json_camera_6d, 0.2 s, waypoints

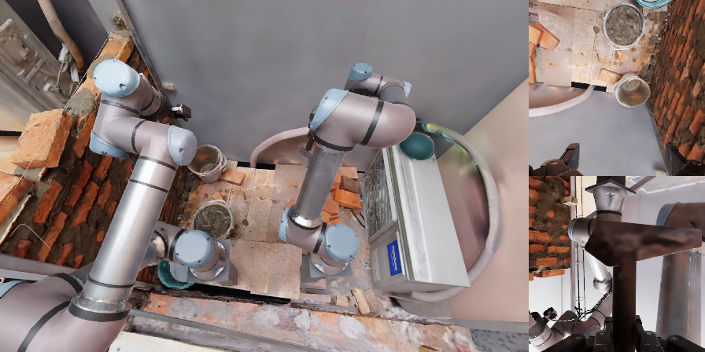R 178 -146 882, -65 59 -48, 75 59 -29, 23. L -301 -188 799, 0 3 100, -100 4 0, 88. Camera 1619, -2 -48 -88
{"right": {"position": [0.178, -0.146, 0.882], "rotation": [-0.110, 0.549, 0.829, 0.751, 0.592, -0.292], "gripper": 0.023}, "left": {"position": [-0.301, -0.188, 0.799], "rotation": [0.042, 0.999, -0.026, -0.999, 0.042, 0.003], "gripper": 0.088}}

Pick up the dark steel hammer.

{"right": {"position": [0.157, -0.160, 0.879], "rotation": [-0.133, 0.572, 0.810, 0.750, 0.592, -0.295], "gripper": 0.000}, "left": {"position": [-0.301, -0.188, 0.799], "rotation": [0.042, 0.999, -0.026, -0.999, 0.042, 0.003], "gripper": 0.088}}
